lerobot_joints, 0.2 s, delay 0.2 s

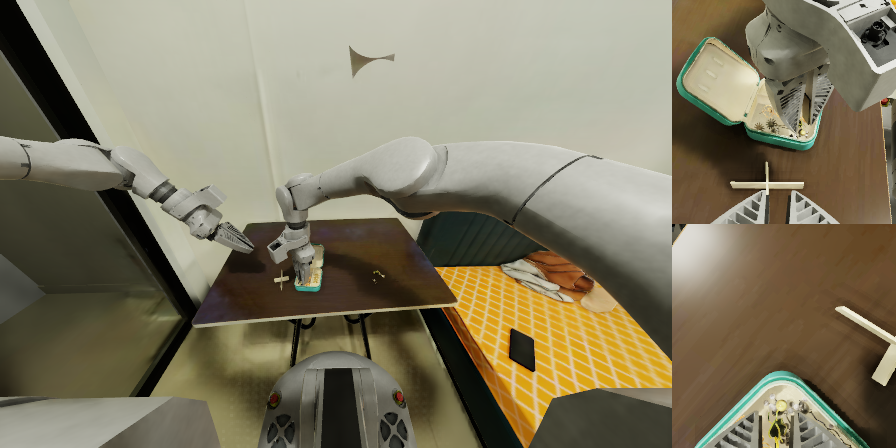R joints 29 20 -134 -46 47 -10 65, 369 131 37, 0 0 -100, 75 66 0, 16. L joints -66 70 157 -85 -57 -2 -65, 363 293 193, 11 -60 -79, -98 -17 0, 10. Base. Camera -120 22 580, 85 -2 -52, -2 -100 1
{"right_j1.pos": 28.9, "right_j2.pos": 19.8, "right_j3.pos": -134.2, "right_j4.pos": -46.0, "right_j5.pos": 46.9, "right_j6.pos": -10.1, "right_j7.pos": 64.6, "right_grip.pos": 13, "left_j1.pos": -66.2, "left_j2.pos": 69.6, "left_j3.pos": 157.0, "left_j4.pos": -85.4, "left_j5.pos": -57.3, "left_j6.pos": -2.4, "left_j7.pos": -65.3, "left_grip.pos": 9, "forward.pos": 0.0, "left.pos": 0.0, "turn_left.pos": 0.0}

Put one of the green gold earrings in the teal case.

{"right_j1.pos": 31.4, "right_j2.pos": 19.0, "right_j3.pos": -133.3, "right_j4.pos": -48.2, "right_j5.pos": 47.5, "right_j6.pos": -10.6, "right_j7.pos": 65.1, "right_grip.pos": 13, "left_j1.pos": -66.2, "left_j2.pos": 69.6, "left_j3.pos": 157.0, "left_j4.pos": -85.4, "left_j5.pos": -57.3, "left_j6.pos": -2.4, "left_j7.pos": -65.3, "left_grip.pos": 9, "forward.pos": 0.0, "left.pos": -0.1, "turn_left.pos": 0.0}
